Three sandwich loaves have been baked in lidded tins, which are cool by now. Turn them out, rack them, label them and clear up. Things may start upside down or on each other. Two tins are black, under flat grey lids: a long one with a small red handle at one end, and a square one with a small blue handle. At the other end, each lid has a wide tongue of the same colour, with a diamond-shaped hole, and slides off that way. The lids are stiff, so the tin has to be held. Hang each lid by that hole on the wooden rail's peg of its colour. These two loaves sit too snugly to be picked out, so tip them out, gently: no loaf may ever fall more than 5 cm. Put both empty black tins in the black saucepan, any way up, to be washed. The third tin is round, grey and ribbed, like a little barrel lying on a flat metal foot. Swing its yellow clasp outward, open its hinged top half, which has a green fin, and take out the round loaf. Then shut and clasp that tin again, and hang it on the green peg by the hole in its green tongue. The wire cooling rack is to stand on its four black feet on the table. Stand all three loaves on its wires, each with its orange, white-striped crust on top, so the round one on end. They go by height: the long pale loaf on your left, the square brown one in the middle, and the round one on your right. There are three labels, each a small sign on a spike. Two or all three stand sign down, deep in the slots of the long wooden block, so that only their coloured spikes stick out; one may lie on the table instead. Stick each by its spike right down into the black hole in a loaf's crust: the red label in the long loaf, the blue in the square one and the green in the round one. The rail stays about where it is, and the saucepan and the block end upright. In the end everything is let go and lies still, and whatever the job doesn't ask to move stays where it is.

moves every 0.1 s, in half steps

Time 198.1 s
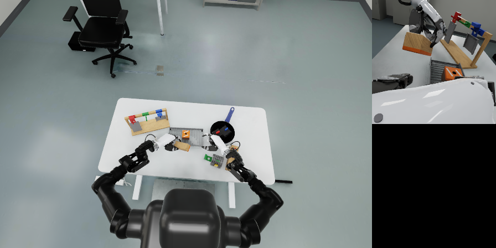C564 R530760344403522510505478598060e606726257 L493765340585547475534487593041e402725273

R476502484498506518500 L521488502497496489490
R478504485500506517500 L518490502497496489490
R480502488500506514500 L516492499497498491490
R483502488498504513500 L514494500497498494490
R485500490498504513500 L513494502497498494490
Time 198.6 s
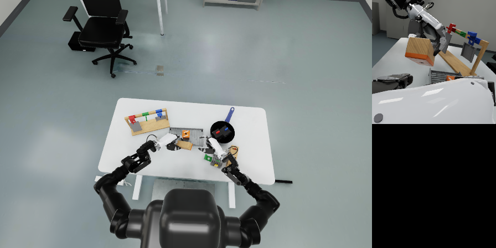C564 R526761342402509515513480597060e604731254 L497763340589540477530487594041e404727273

R486500491498504513500 L514494500499498493490
R487500490500504511500 L513494502499498493490
R490500493500504508500 L511496500497498494490
R490500493500502508500 L510496502
R493498496500502506500 L506498500
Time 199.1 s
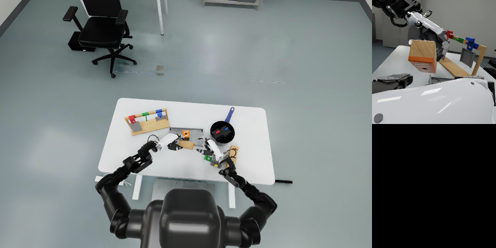C564 R523761340402501517517482597060e602734252 L499762341590537478528487595041e405728273

R494500497500502506500 L506496500499500496490
R493498496500502506500 L507494502500498494490
R493500496498504507500 L510494502500498494490
R492500494500504508500 L508496500499500496490
R490500493500504508500 L510494502497500494490
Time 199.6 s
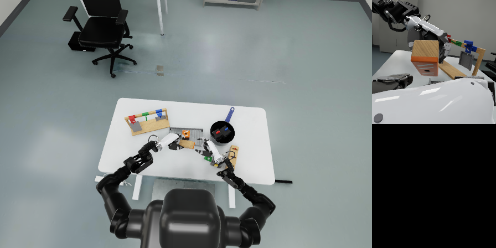C564 R522760339402496520521483596060e601737251 L500761341592533479527486595041e405729273

R493498493498504507500 L510494502
R493498493500502508500 L510494499499498496490
R492498494500502508500 L508494500
R493502496498504507500 L510496499499498496490
R493498496498504507500 L510494502499498496490
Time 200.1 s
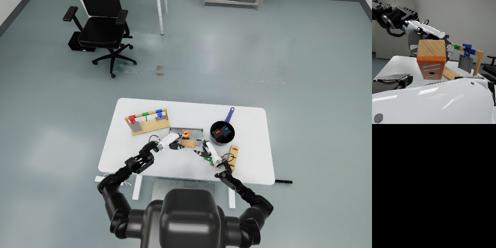C564 R520760338403490523524485596060e599739249 L502760341593530480525486596041e406730273

R496498496 L507496499
Re495508491 L504498499
Re496508493
hold
hold
